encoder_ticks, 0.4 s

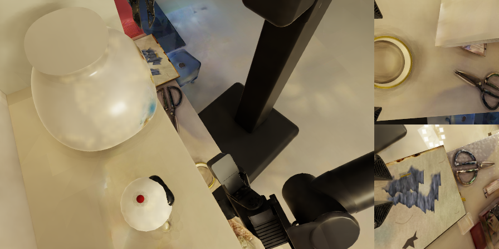R joints 79 -47 -43 -124 -25 1 41, 202 -354 95, 41 53 -74, 79 -61 0, 27. L joints -45 55 -62 -78 18 -3 -65, 430 212 51, -7 -63 -77, -99 10 0, 103. Camera 573 316 719, -29 -36 -89, -74 67 -3
2952,1509,1562,633,1765,2064,2516,27,1537,2678,1337,1160,2258,2016,1308,103

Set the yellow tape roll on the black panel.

2909,1432,1645,617,1789,2108,2456,26,1547,2649,1328,1176,2242,2016,1330,103
